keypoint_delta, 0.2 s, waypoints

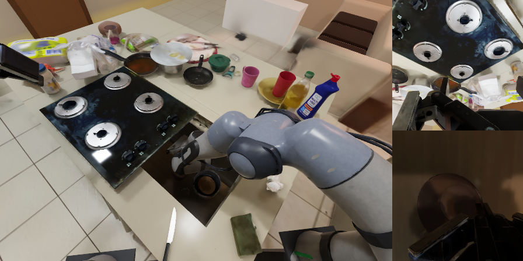R -20 953 425, -20 98 4, 60 9 79, 5. L -336 229 264, -8 86 51, -99 -2 -11, 88. Camera 1077, 4 81 58, 100 -5 0

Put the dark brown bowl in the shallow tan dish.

R529453486513503486500502482 L500500500496500499504500500
